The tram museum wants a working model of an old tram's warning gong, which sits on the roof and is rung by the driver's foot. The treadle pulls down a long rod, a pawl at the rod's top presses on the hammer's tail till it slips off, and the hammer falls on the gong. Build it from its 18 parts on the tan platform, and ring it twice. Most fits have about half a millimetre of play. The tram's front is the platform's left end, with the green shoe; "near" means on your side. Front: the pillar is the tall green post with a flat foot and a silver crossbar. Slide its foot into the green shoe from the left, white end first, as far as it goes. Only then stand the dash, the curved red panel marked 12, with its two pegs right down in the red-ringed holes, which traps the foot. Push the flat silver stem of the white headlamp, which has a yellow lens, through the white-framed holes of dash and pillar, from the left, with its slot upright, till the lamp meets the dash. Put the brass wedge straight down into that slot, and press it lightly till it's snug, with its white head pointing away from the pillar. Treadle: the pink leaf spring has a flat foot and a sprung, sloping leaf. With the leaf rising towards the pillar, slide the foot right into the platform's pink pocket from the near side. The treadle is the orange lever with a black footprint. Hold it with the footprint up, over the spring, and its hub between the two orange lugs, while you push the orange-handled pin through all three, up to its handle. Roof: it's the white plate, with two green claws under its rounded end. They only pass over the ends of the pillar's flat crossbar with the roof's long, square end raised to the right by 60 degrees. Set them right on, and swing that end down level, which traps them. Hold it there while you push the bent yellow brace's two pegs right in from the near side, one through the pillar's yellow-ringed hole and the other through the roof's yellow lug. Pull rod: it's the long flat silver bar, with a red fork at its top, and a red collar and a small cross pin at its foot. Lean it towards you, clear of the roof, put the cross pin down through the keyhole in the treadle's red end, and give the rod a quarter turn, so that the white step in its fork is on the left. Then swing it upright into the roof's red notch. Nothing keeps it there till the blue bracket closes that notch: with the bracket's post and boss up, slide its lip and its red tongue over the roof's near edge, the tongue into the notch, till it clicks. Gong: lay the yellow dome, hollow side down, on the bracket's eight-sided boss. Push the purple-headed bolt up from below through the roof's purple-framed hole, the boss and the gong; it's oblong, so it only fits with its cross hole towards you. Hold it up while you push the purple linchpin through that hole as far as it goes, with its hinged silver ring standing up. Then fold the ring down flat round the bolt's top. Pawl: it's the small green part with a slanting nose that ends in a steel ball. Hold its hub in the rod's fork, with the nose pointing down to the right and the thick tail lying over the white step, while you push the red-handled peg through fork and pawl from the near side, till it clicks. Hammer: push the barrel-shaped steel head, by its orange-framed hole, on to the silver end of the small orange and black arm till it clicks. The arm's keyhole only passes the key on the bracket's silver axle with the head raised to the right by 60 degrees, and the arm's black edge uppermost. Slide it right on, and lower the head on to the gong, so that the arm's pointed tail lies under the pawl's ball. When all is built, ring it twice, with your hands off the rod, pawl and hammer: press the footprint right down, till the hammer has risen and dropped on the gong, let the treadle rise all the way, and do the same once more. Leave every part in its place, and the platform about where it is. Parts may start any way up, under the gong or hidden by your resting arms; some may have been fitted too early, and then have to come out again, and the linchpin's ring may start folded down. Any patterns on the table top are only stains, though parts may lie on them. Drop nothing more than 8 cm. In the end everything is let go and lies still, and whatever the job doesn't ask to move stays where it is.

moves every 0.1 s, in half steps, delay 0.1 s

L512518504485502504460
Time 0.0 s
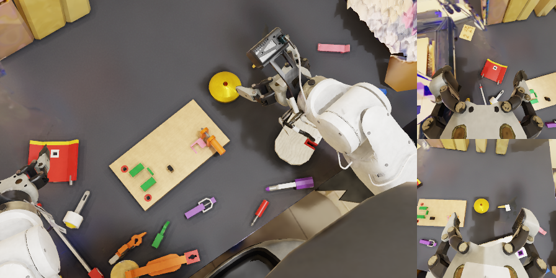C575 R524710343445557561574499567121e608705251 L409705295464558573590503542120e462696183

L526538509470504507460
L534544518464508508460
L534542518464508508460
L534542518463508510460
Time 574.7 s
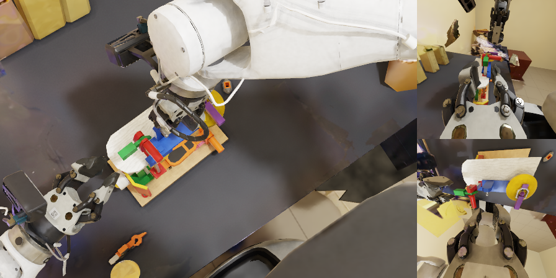C575 R489673301478597487576525560025e576587296 L463679286570487570569487428024e418630187

R547516538515498504500 L508506496488484489500
R556520545516500505500 L510508493487484488500
R537512528512500504500e544504511 L509506494492490491500
R538516526510500503500e542508511 L508508493489490492500
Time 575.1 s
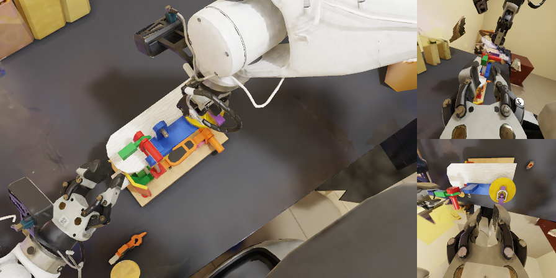C575 R498677308476597498575520563025e586586297 L464679285562487578574477437024e418630183

R543524532514498505500 L505512494486486489500
R554530541514498505500 L504514491487486488500
R534518525508500503500 L505510494492492491500
R534522525509500502500 L503512492489490492500
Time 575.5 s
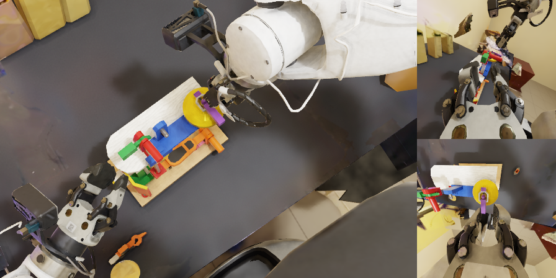C575 R506681315473596505574517565025e594588299 L465681285554489583577467446024e418629180

R542530534515498504500 L502516491486486489500
R551538538515500504500 L503516490486486489500
R535524524508500503500 L503512492490490493500
R533526522508500503500 L503512492490490490500
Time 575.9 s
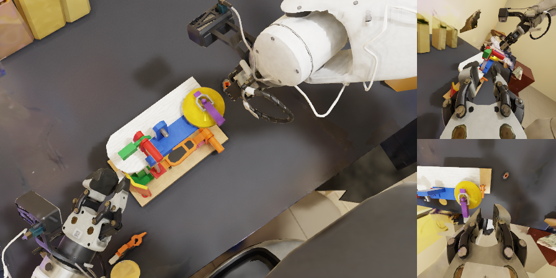C575 R514687321471595514574513566025e601590300 L465684283545494589579458456024e418629177

R539534534514498505500 L502516494487486488500
R549544534513500502500 L504518491484484488500
R533530522507500500500 L504512491489490492500
R532530521508500503500 L504512491490492493500
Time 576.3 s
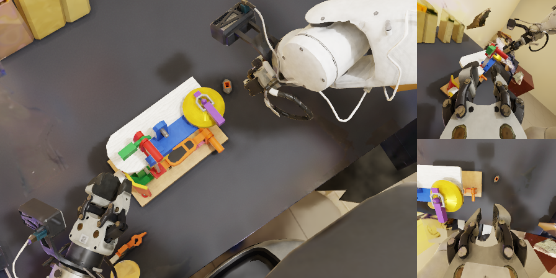C575 R522694328469593521573509568025e608593301 L465686282537498593579448468024e418630175

R534538531512498504500e533528510 L500516493487486490500
R546550532510500503500 L502518491485484486500
R531536518506500502500 L504514491490490490500
R534536518506500502500 L504514491489492492500
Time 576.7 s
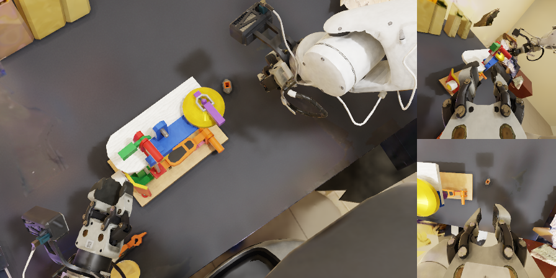C575 R529701334467590528573505568025e613598302 L465688281528504596578441480024e418630173

R536540529512498504500 L500518493486488489500
R546552532513500502500 L502518491486484489500
R532538517506500502500 L503512492490490493500
R515518504 L503514490487486488500
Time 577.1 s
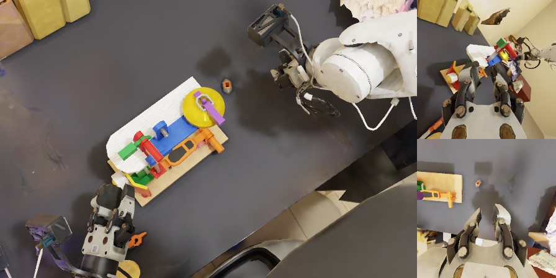C575 R536709340465587535572501569025e616601303 L465691280520511597575434492024e418631172

L498524489480478483500
L504526485477476480500
L502526487477476480500
L502526487479478482500
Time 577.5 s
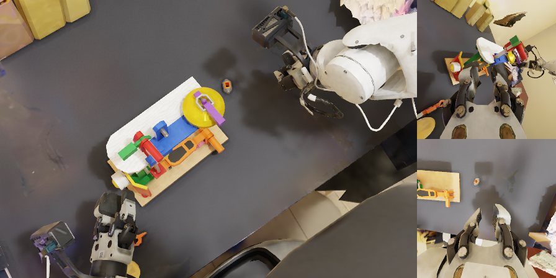C575 R537709340464587535572502569025e617602303 L463697278504525597565426516024e418632172

L502528487479478482500
L501528486477476480500
L502526487477476480500
L502526487479478482500
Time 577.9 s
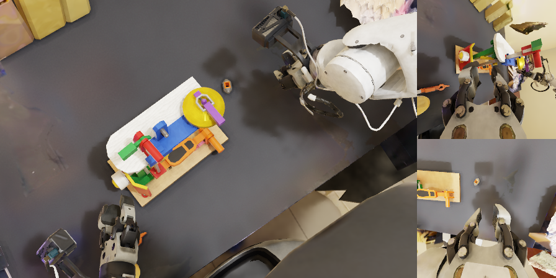C575 R537709340464587535572502569025e617602303 L462704275492541591549423540024e418633174

L502526487479478482500
L500528487479476482500
L501526488479478482500
L501526488479478482500e501516516
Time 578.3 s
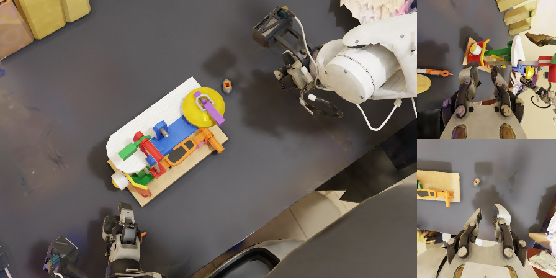C575 R537709340464587535572502569025e617602303 L461710271483558580529425560024e418635177

L500524490479476482500e502516517
L501526488479476482500
L497526490478476483500
L496528489478476483500
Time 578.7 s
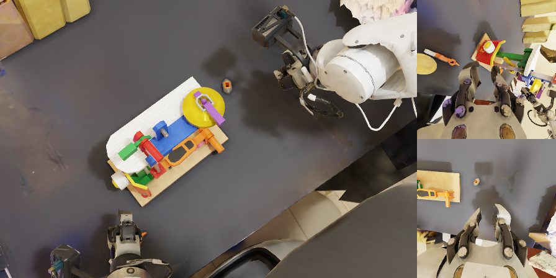C575 R536709340464587535572502569025e617602303 L461716268479573565507435575024e418637181

L494526491480476483500
L494528491479476482500
L494528491478476483500
L494526491478476483500
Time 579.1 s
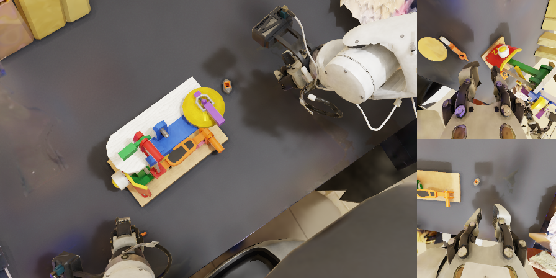C575 R536709340464587535572502569025e617602303 L460721265479584550487447584024e419638185

L496528489478476483500
L493528490478476483500
L493528490478476483500
L492528491478474483500
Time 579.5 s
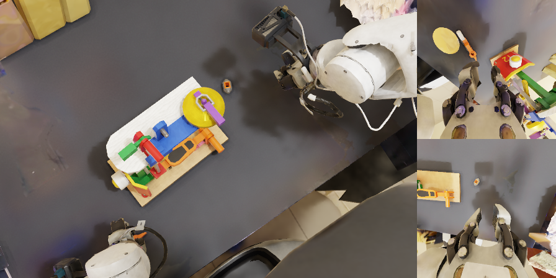C575 R536709340464587535572502569025e617602303 L460728262485594529463467587024e419639189

L493528490478474483500
L494518495489486492500
L494516495490488493500
L499518492486484489500
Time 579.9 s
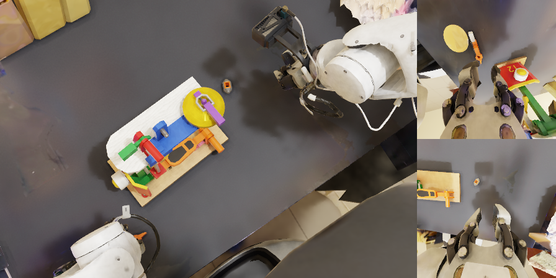C575 R536709340464587535572502569025e617602303 L459732260491598517449481584024e420640191

L498518493486484489500
L497512498492492494500
L495510496494494495500
L499512494490492493500
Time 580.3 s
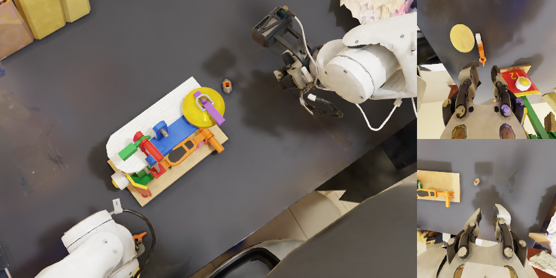C575 R536709340464587535572502569025e617602303 L458735259496600509442490581024e420642192

L499514494489488492500
L499514494489488492500
L496512495492492494500
L497508498
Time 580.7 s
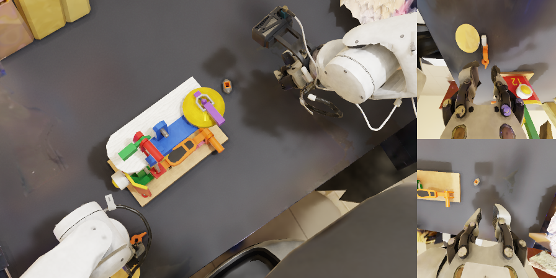C575 R536709340464587535572502569025e617602303 L458737257501600502436499577024e421642193

hold
hold
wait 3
L502506501
L502512501
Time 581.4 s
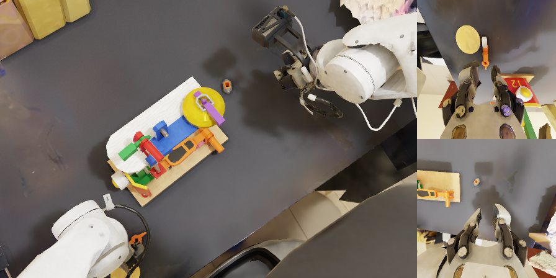C575 R536709340464587535572502569025e617602303 L458738257501600501435500576024e421643194

L500512500497498500500
L498514496
L498516496
L500514497
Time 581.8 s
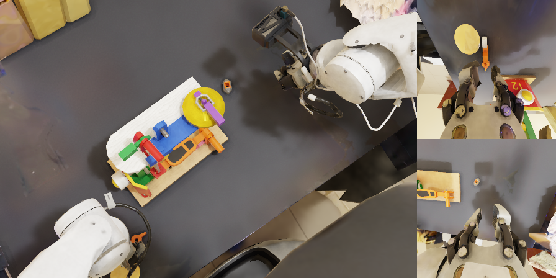C575 R536709340464587535572502569025e617602303 L458740257502600500435501576024e421644195

L498514499498500499500
L498516499
L497514498
L500514497497500500500
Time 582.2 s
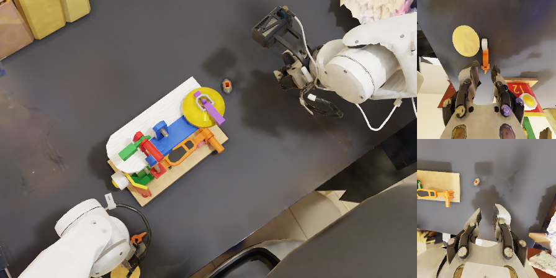C575 R536709340464587535572502569025e617602303 L458743257502600500435502576024e422645196

L498514499
L501514498
L500514497e504518498
L500516497497498500500e504518498
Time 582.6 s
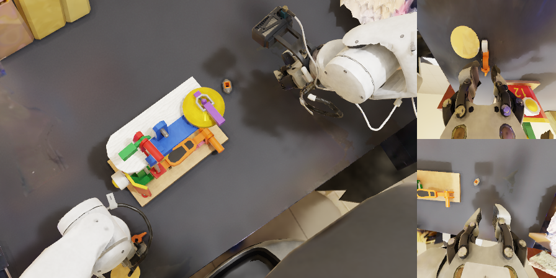C575 R536709340464587535572502569025e617602303 L458745258502600499435502576024e422647196

L500512497
L500512500
L497514500
L498514499
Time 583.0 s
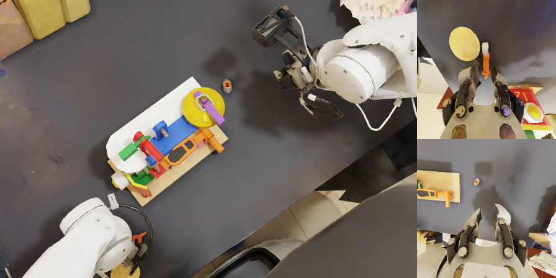C575 R536709340464587535572502569025e617602303 L458748258503600498434503575024e423649197

L500508497
hold
hold
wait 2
L498500499500500500475
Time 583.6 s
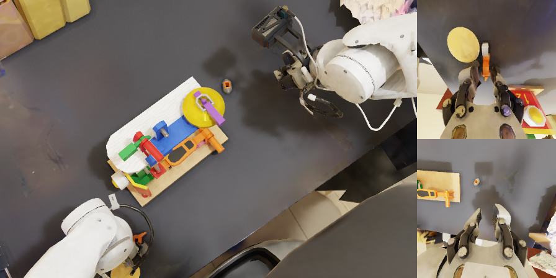C575 R536709340464587535572502569025e617602303 L459749257502600498434503575024e423650197

L498500499500500500475
L498500499500500500486
L498500499500500500487
L498500499500500500487
L498478499
L500456500
